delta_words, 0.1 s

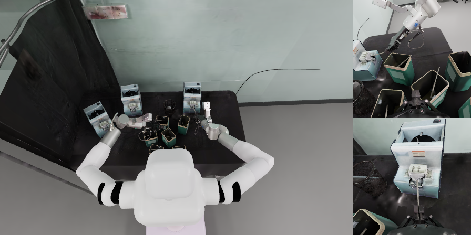R 153 1224 697, -29 56 77, 96 17 24, 2. L -79 1159 568, 90 44 7, 3 11 -99, 0. Camera 1319, 1 88 48, 100 -1 0

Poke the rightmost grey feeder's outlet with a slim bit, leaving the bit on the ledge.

R left 2 up 1 away 2 tipaway 0 close 2 L right 0
